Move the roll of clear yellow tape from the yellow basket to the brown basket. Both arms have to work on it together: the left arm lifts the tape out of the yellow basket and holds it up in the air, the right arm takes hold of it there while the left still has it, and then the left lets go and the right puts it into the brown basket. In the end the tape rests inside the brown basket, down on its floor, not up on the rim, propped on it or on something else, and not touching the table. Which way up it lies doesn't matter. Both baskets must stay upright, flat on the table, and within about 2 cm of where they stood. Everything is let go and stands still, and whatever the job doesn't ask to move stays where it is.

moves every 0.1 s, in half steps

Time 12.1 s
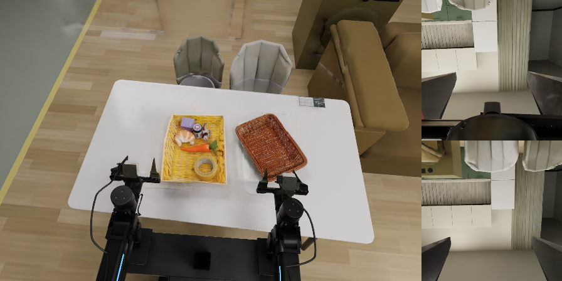C560 R568713346508514599400498508095 L442710357507512599400496507094

L503510503495500496500
L507520504488502492500
L514530508476502487495
L522534512469502483495
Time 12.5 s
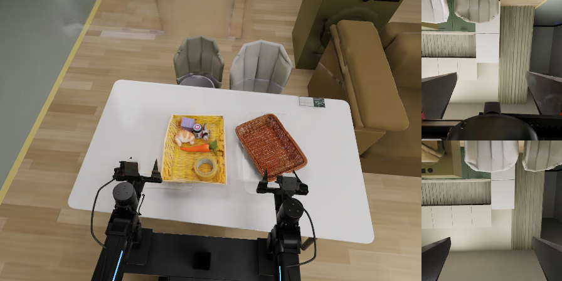C560 R568713346508514599400498508095 L445716358510524597400502510091

L523532515466502480492
L523528515466500480494
L530528519465498482491
L534530522463498484493
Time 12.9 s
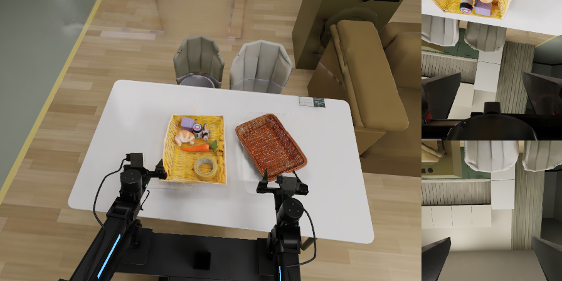C560 R568713346508514599400498508095 L451723360515546588402516508080

L531530525462494488490
L532530527462494488493
L538538529459492491490
L542544530458490493493
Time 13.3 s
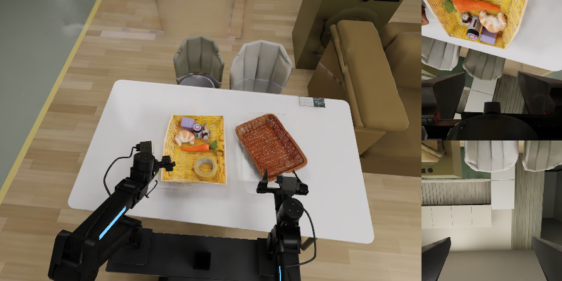C560 R568713346508514599400498508095 L458729366517566573403524500068

L542548530460490495490
L540552529461488498493
L526536519473492499500
L525538515477490502500
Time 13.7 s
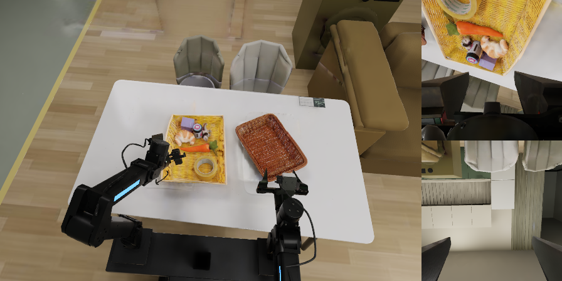C560 R568713346508514599400498508095 L466737370515580557404525490060

L534548520472490505500
L533548517474492505500
L527552514476490506500
L531556515475490508500
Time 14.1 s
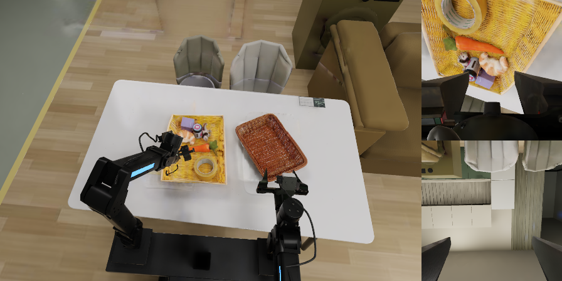C560 R568713346508514599400498508095 L473746374511589544404521481060

L532558513475490510500
L531560508474490512500
L530566504476490512500
L527566499476490512500
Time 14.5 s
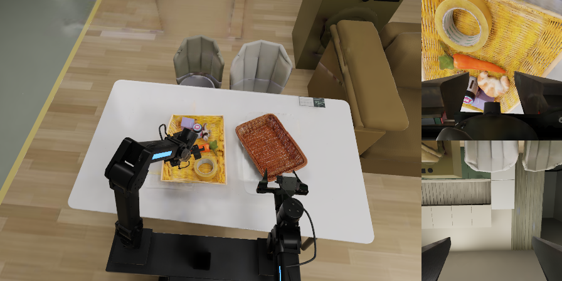C560 R568713346508514599400498508095 L481757376505595529404513474060

L511544497485492510500
L505536497489494511500
L507536498489494511500
L508538494487494511500
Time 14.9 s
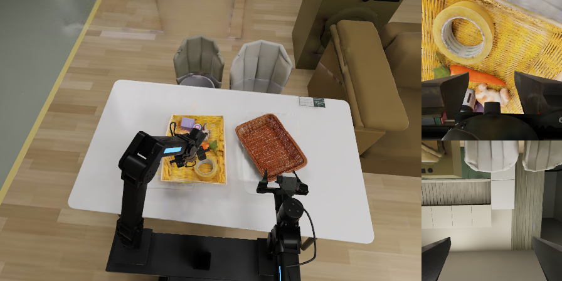C560 R568713346508514599400498508095 L485764377501597522405508470060

L502534492489496509500
L500528494492496508500
L498524493494498509500
L497522495494498509500
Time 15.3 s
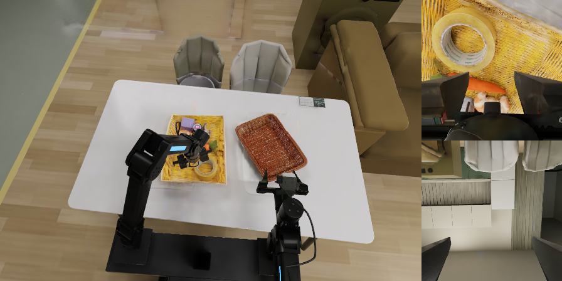C560 R568713346508514599400498508095 L487767376498598518405504468060

L497522495494498509500
L497522495494498509500
L498522493494498509500
L493516494496498507500
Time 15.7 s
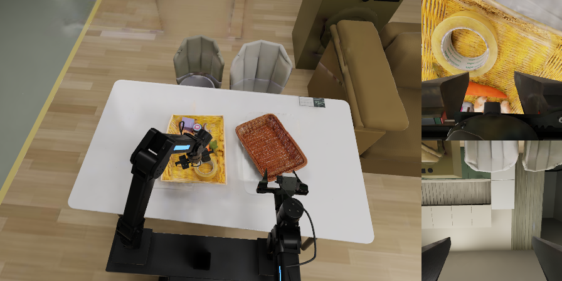C560 R568713346508514599400498508095 L489770376497599516406502467060

L489510493496498507500
L489508495498500508500
L489508495498500506500
L489510495498500506500
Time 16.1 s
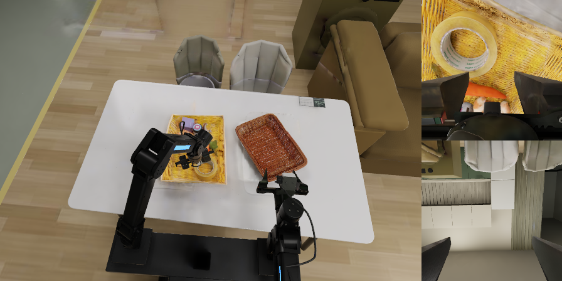C560 R568713346508514599400498508095 L488770376496599515406502466060

L491510495498500506500
L491508495
L495504496
hold
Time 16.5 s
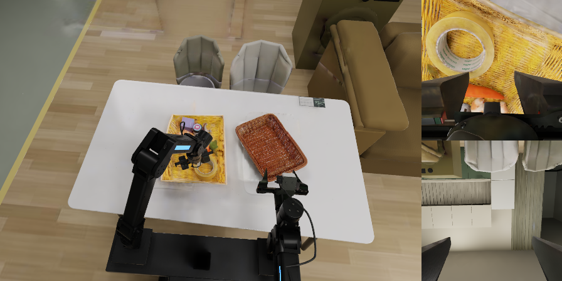C560 R568713346508514599400498508095 L487771376494599515406499466060

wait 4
L500516500
L500532500
L502556501
L503568503500500500500
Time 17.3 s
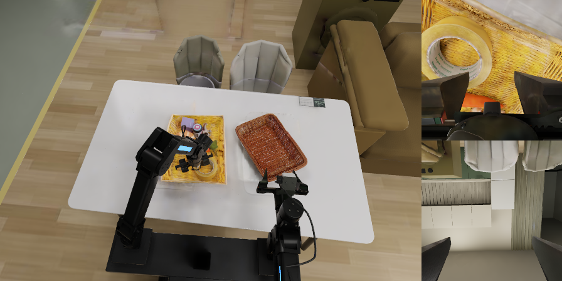C560 R568713346508514599400498508095 L487779375493599513406498466060

L503548503
L506538508
L507542512
R495500503499498504500 L505538505
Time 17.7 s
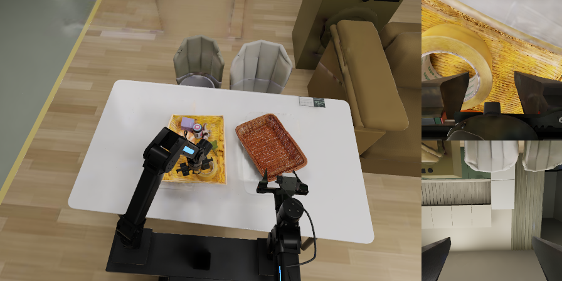C560 R568713346508514599400498508095 L487789374492599513406497466060

R488502505499494510500 L503524505
R478500511499488518500 L506508510503500497460
R469500514497484526500 L504502507503500497460
R462496519495482534500 L505498505501502498460
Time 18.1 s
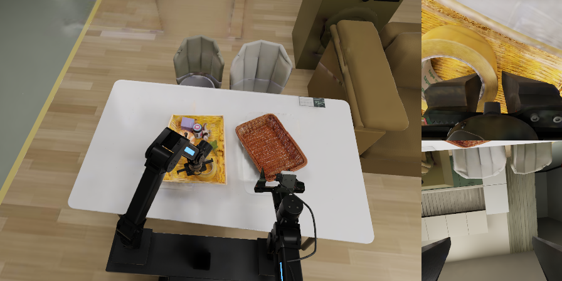C560 R564716348499519598401487501095 L487791375493599514406498466023

R457488519496480536500 L501498502500502500475
R457476521498480539494 L501498502500500500481
R456472523498480539494 L501498502501500498481
R458472524496480538494 L503480503501500498481
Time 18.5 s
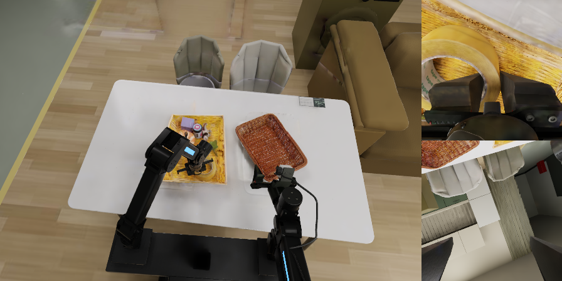C560 R556716352482523596407463491089 L487790375493599514406498467020

R460472524494480538500 L504464501
R462472527492480537495 L507448504500496484490
R461472529490480537500 L512444509503490468490
R462472531490482537495 L513448512503488459490
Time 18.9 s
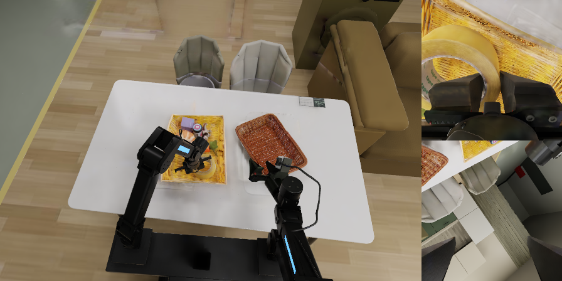C560 R549713356464525590420441485083 L487782374503599512407507464020

R462472533488482536500 L519452514504488455490
R463474536486482536500 L523454515502488453490
R465474536484482535500 L525454515502488453490
R467478539482482535494 L526452518502490453490
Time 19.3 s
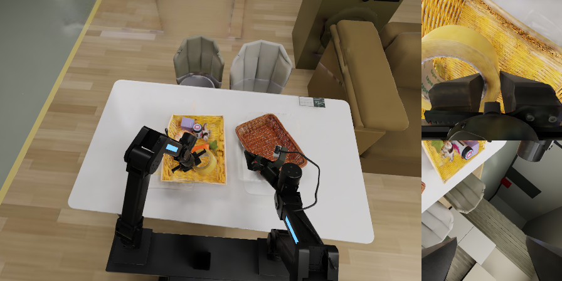C560 R542711363449526582438423486079 L488775375527595513415530456020

R466480541482482535494 L529450516503492451490
R468484543483482533494 L530448519503494449490
R468484543481482532500 L532448521503494449490
R469488545479482532495 L534446522502496449490
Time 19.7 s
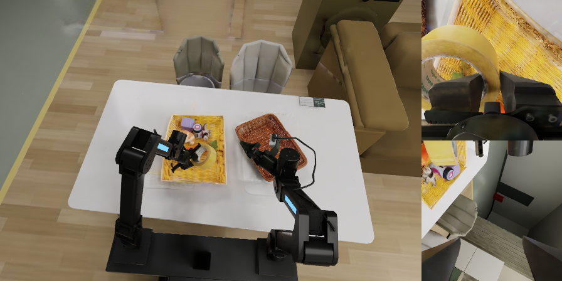C560 R536710371435525572457410492071 L491768377550585515429550451020

R471490546477482531500 L536444520502498449490
R473494546475482531500 L536442520502500449490
R472496548476482529500 L536442520504502447490
R474502549474480528494 L537442523504504447490
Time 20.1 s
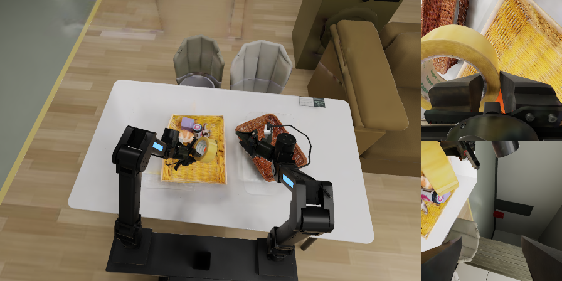C560 R531711381423523560475403505067 L496761380571568516447567448020

R474506549474480528494 L538444521502506449490
R477510548472482528494 L540442521502508447490
R477512546470482527500 L541440524502508447490
R479514548470480525500 L541440526504510447490
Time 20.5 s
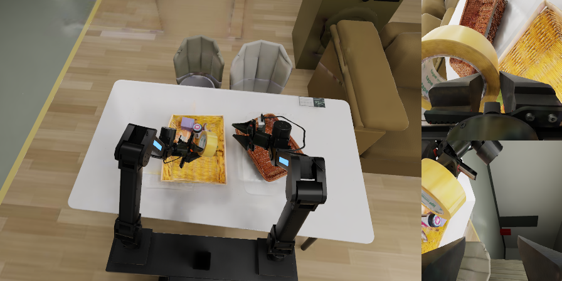C560 R527714390414519547490403521060 L501755384587546514467578446020

R479518546468480525500 L541438526504512447490
R487514525479488515500 L527450514506512464490
R488514522480488513500 L524454511506512471490
R488514528480488513500 L526458511506514471490
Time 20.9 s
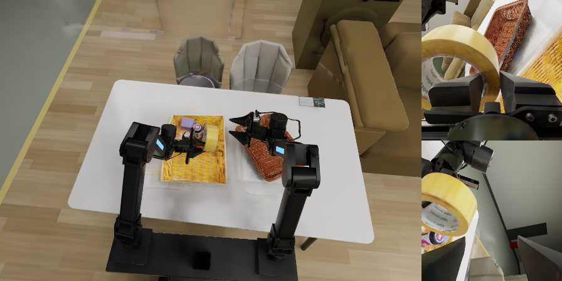C560 R525717397408516537498406534060 L506750388595528512482583447020

R489518526480488513500 L526458511506514471490
R494512515485492508500 L518464503506512477490
R494508513488492507495 L516466502507510483490
R494510513490492508495 L516470502506510485490
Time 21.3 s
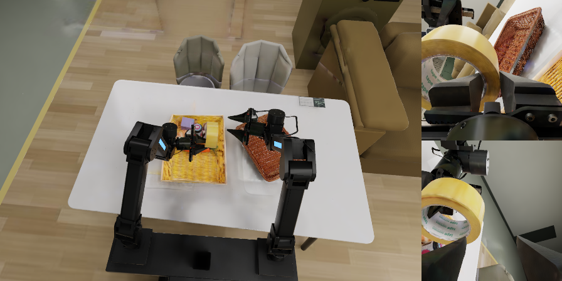C560 R523719400406514531501409542057 L508747391598518509490584447020

R494514513488492507500 L517472505508510488490
R495512511490492508500 L516474502508510488490
R495510511490492508500 L514474502507510489490
R495510511490492506500 L514474502507510489490
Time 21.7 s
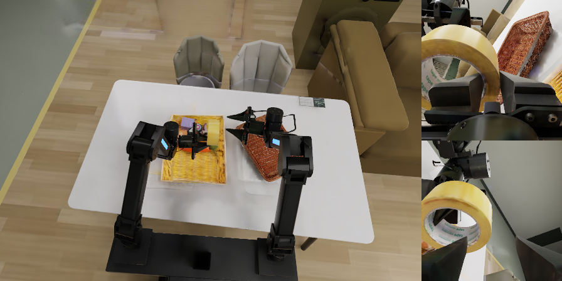C560 R522721403404512526503413548056 L511745392599513507493584447020

R495510511490494506500 L512476501507508489490
R498508506495496505500 L509480496506508491490
R499506502 L506482493508508494490
L504482495507506496490
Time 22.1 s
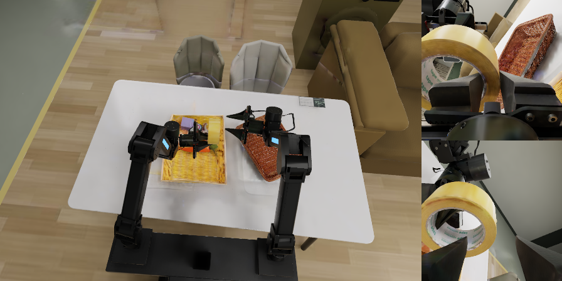C560 R522722403404510524504414551056 L512744393599511507494584446020

L502484494509506496490
L502484494507506496490
L504484495509506496490
L503488497507504498490
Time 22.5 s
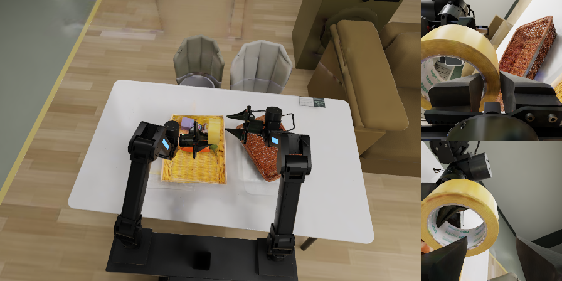C560 R522722403403510524504414551056 L512743392599510505494585448020

L502492499
L500494500
L500496500
hold
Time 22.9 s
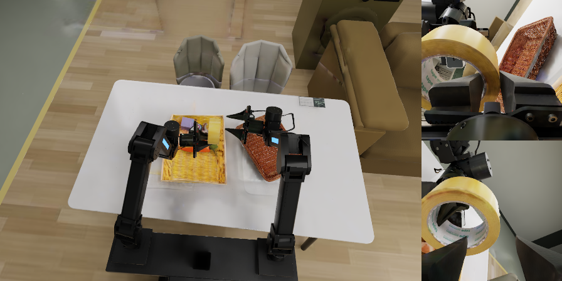C560 R522722404403510524504414551056 L512743392599509504494586449020

hold
hold
R487500503
R474502505
R454504510499502498500
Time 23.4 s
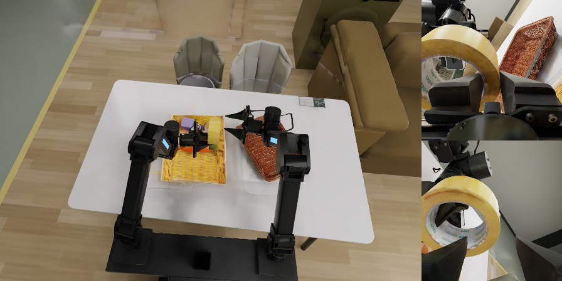C560 R520722404403510524504414551056 L512742392599509504494586449020

R439504512
R442502513
R451504512
R468502510
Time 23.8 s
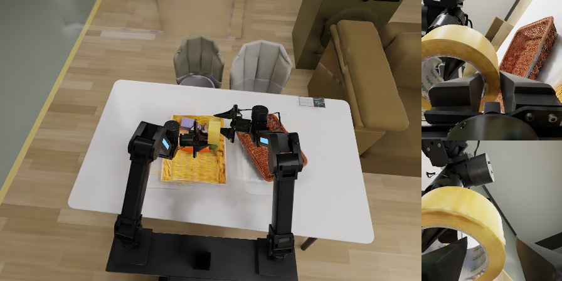C560 R508723405403511523503414552056 L512742392599509504494586450020

R481502509
R492502506500504500460
R497502503500502500460
R498502501500502500460
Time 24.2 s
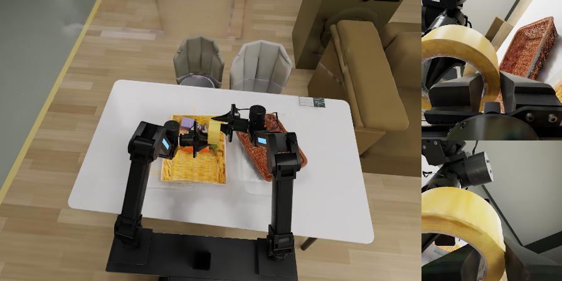C560 R507722406403510524503413550021 L512742392599509504494586449020

R498502501498502499479
R498504499494502498480
R500506500494502498480
R500504500494502498480
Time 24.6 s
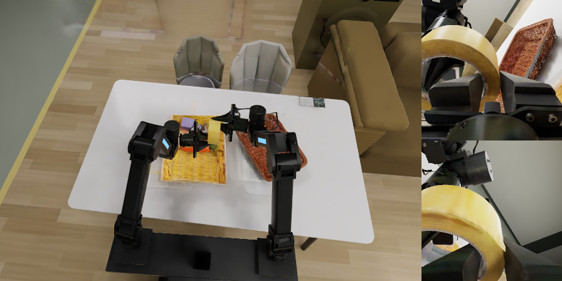C560 R507722406403510524503413549021 L512742392600509504494586448020

hold
hold
L499500502502500501526
L499500502502500501526
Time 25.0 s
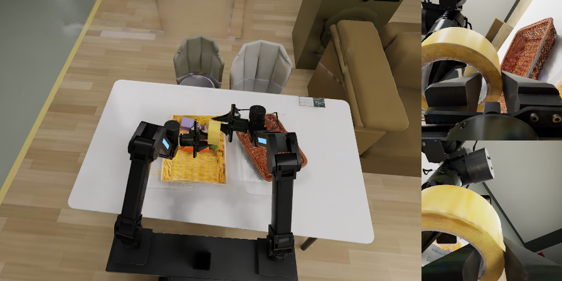C560 R507724406404512525503416553021 L512742392600509504494587452033

L500500500498498499520
R498488499510496503490 L499506498491500502500
R498488499510496503490 L499508496489500501500
R498492499508496502490 L499508496492500500500
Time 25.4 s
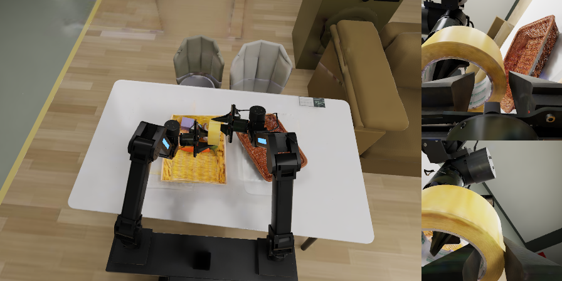C560 R507724406404512525503415552021 L512742392599509505495587451045

R498494499 L499502498
L480502497
L461500498
R513500499 L438494500500496500500
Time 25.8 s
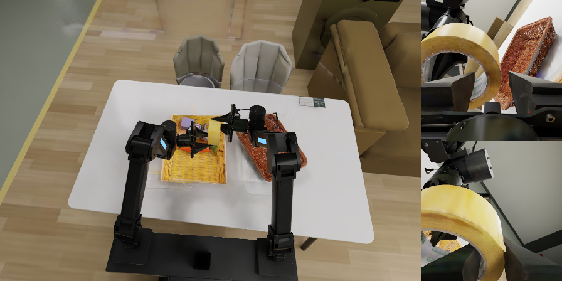C560 R507723406404511524503414552021 L507742392599509505495586449045

R525504501 L430486498502492501500
R534506499501502498490 L426484497502490501500
R543514501499506489490 L434470492502482501500
R548518499499508481490 L439460488502472501500
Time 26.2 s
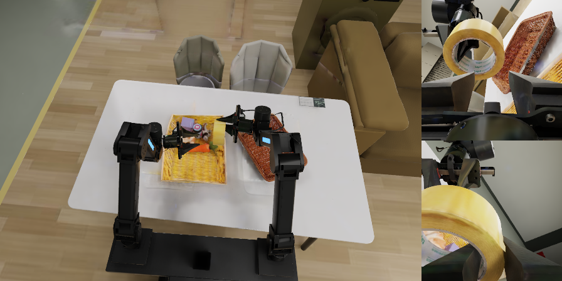C560 R513725406404514526501415552020 L494738391598510515500586448045

R539512500498508483490 L458462493504476499500
R545520504501510475490 L470460496502476499500
R553528504501512467490 L475454491500474500500
R563536505498514460490 L481456495502480501500
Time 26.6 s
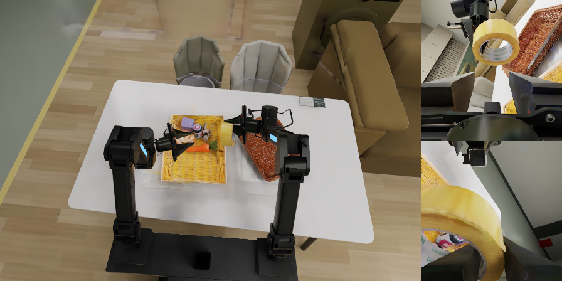C560 R523729407410530532490416553020 L488730388595509529507586450045

R569542506498514456490 L485466500502488499500
R567546504496510455490 L491484502
R565548503496508455490 L496494501
R563550503496506455490 L498498501
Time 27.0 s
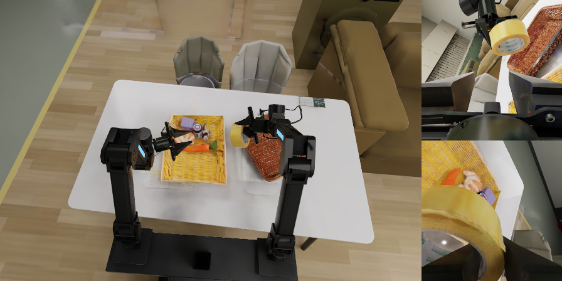C560 R535737409424554537471422555020 L487727388594509532509586450045

R563554503494506455490 L497498503
R562560502492504454490 L497498503
R562560500490502454490 L497498503
R562562500488500453490
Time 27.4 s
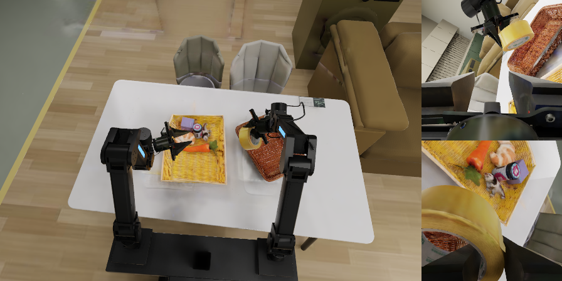C560 R546747411444574537452434558020 L487727388594509533509586450045

R562562500488500453490
R560564500488500453490
R558562499486498453490
R554562498484496452490
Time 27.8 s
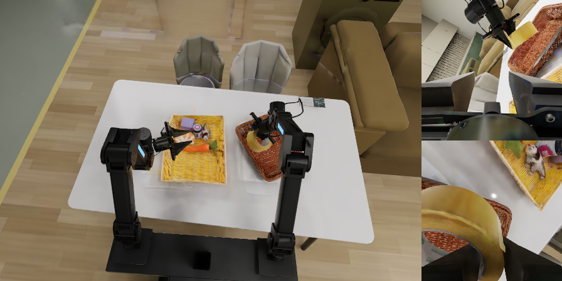C560 R557757413466589532436454562020 L487727388594509533510586451045

R553564496484494454490
R552566493482494454490
R550566493482492454490
R548564492480490453490
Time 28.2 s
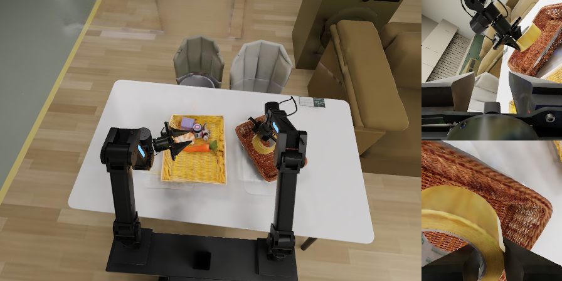C560 R564769415489597523424477561020 L487727388594509533510586451045

R548564492478490452490
R545570487480492459490
R542574484482494466490
R533562486487496478490
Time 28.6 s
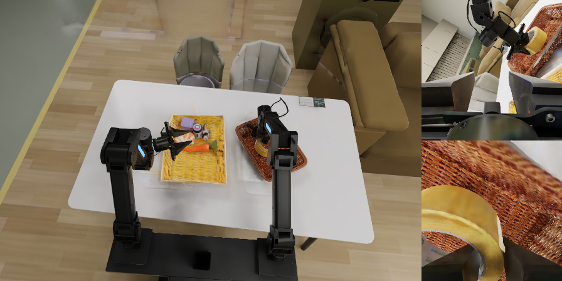C560 R568783415506599515418497558020 L487727388594509533510586451045

R528548489492500485490
R521532493496500491490
R521524493496500491490
R517514490496500491526
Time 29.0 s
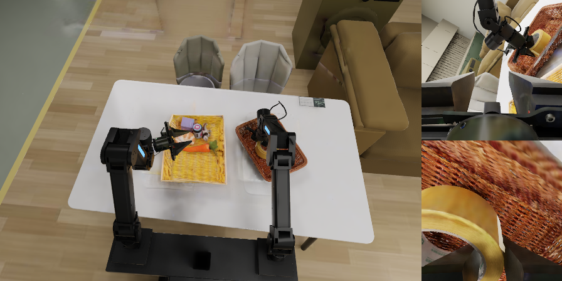C560 R569788415508599514418498557023 L487727388594509533510586451045

R516508488494502490526
R516504488494502492519
R512504485494500492500
R511508482493500494500
